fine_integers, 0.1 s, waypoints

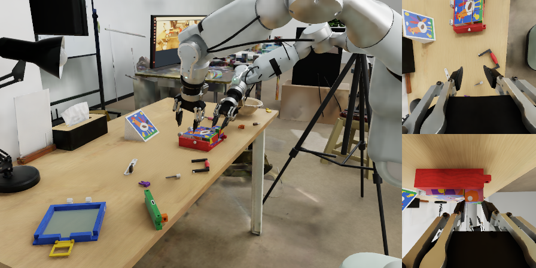R 596 -61 62, 5 86 -51, -100 6 0, 38. L 592 209 142, 29 -32 -90, -96 -8 -27, 46. Camera 121 1120 484, 40 -86 -33, -91 -42 0
59556,-6106,6182,-15370,16219,8750,3759,59203,20868,14224,21880,-21055,6769,4645

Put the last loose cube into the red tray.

59886,-6210,6172,-15412,16215,8725,2924,58464,25064,13142,22890,-19792,6409,3990
